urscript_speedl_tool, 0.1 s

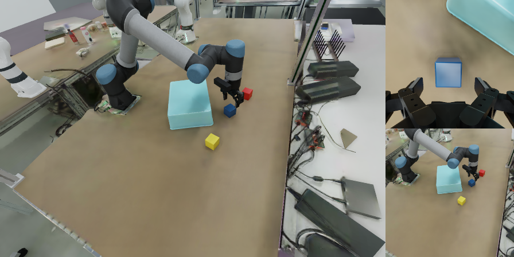R 141 582 666, 0 100 0, -56 0 83, 80. Camera 667, -8 76 65, 99 11 0

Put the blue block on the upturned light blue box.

speedl(in_tool([0.006, -0.007, 0.128, 0.00, 0.00, 0.00]), a=5)
rq_move(16)
